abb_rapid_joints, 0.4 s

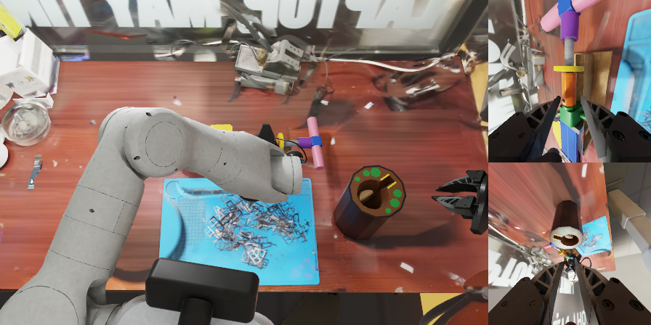R joints 87 -32 -113 -89 -107 10 -69, 362 -376 316, 22 60 -77, -94 34 -1, 23. L joints -12 -99 50 -82 -112 45 38, 515 -17 101, 62 19 -76, -75 -14 -65, 41. Camera 0 -62 1121, 41 7 -91, 17 -98 0
T_ROB_R: MoveAbsJ [87.4,-31.8,-112.9,-89.1,-106.6,10.4,-69.0], vmax, fine, tool0;
T_ROB_R: g_MoveTo 23.1;
T_ROB_L: MoveAbsJ [-11.5,-99.4,50.2,-82.0,-112.5,44.8,37.7], vmax, fine, tool0;
T_ROB_L: g_MoveTo 41.0;

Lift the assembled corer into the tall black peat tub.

T_ROB_R: g_MoveTo 22.5;
T_ROB_L: MoveAbsJ [-11.6,-99.4,50.6,-82.2,-112.2,44.2,37.5], vmax, fine, tool0;
T_ROB_L: g_MoveTo 41.7;
